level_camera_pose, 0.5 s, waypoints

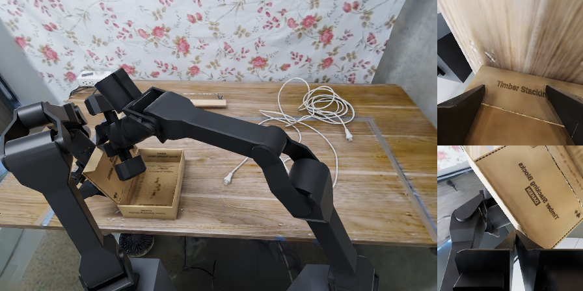R -277 405 387, -78 58 23, 36 72 -60, 0. L -277 580 390, 52 82 -23, 4 24 97, 85. Camera 627, -1 73 69, 100 1 0
R431601347422558523536572440000 L431645348552582477504524597085

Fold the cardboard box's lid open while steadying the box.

R430602347423559522537571440000 L427645347554582481497524597086
